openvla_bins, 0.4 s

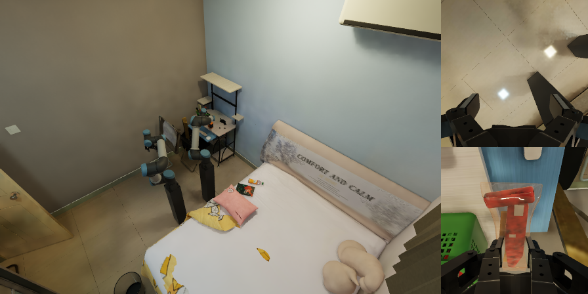R -327 -428 3145, -31 32 89, -82 39 -43, 24. L -777 51 2353, 2 72 69, 100 1 -4, 85. Camera 2666, -1 -74 -67

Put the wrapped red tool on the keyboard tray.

112 178 179 128 123 124 0 128 128 128 128 128 128 255
